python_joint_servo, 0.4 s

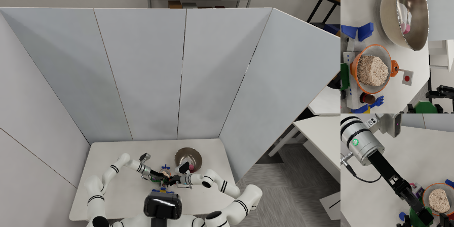R joints 27 73 -129 -115 70 42 18, 307 -57 186, 26 64 -73, 66 -67 -35, 54. L joints -52 -97 124 50 61 70 -178, 318 -33 172, -20 -80 -57, -13 -55 82, 39. Camera -84 -34 1295, 66 -4 -75, -4 -100 1
right.servo_j([0.475, 1.275, -2.252, -2.003, 1.227, 0.730, 0.314])
right.gripper.move(0.054)
left.servo_j([-0.910, -1.694, 2.159, 0.879, 1.073, 1.217, -3.103])
left.gripper.move(0.039)

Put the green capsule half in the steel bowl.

right.servo_j([0.500, 1.358, -2.284, -1.947, 1.163, 0.728, 0.330])
right.gripper.move(0.055)
left.gripper.move(0.022)
